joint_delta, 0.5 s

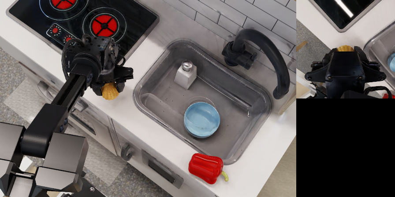R joints 27 7 30 1 53 -22, 246 126 57, -2 -1 -100, 75 -66 -1, 33. Camera 70 -106 763, 27 21 -94, 61 -79 0

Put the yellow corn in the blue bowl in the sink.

R342505479506502354482
